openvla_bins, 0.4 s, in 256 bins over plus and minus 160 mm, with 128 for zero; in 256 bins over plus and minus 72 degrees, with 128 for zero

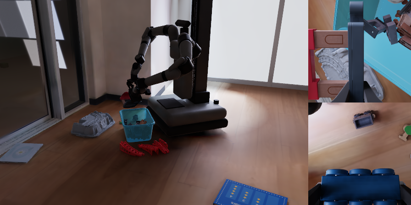R -154 -99 2149, -1 91 42, -69 30 -66, 66. L -148 -11 1880, -27 50 82, 36 84 -40, 11. Base. Camera 908, 0 -94 -34

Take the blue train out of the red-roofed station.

117 159 171 137 185 149 71 130 129 129 128 128 128 0 128 128 128
